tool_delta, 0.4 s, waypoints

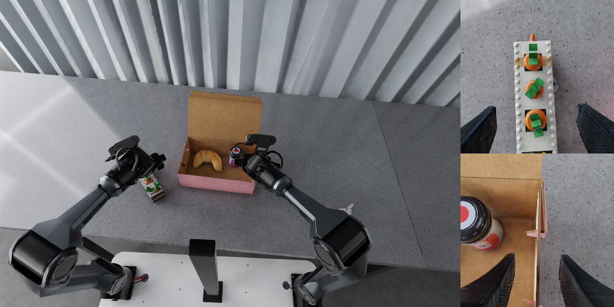R 110 738 463, 7 81 59, 99 0 -12, 37. L -262 722 416, -26 88 39, 82 0 57, 69. Camera 834, 2 83 56, 100 -3 0

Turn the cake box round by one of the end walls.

R497499505500500500487 L500500500500500500501
